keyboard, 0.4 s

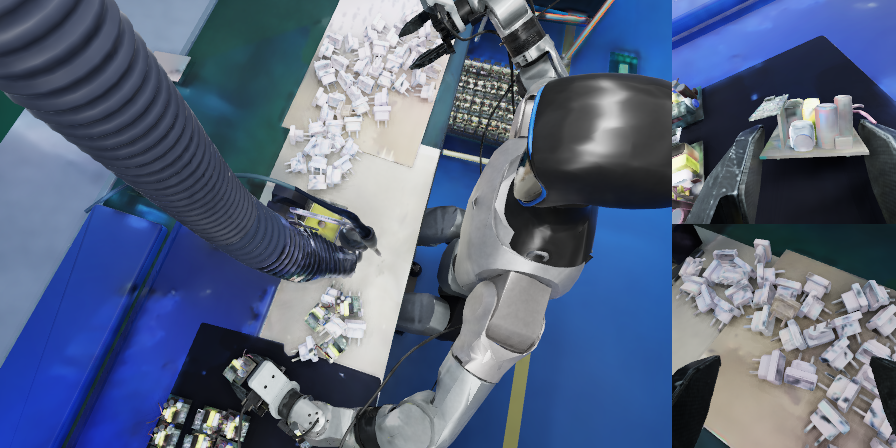R 149 584 572, -78 59 -18, -17 7 98, 82. L -173 728 -50, -81 38 44, 56 29 78, 48. Camera 758, 0 95 32, 100 0 0

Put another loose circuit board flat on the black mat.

L> a1 f5 x43
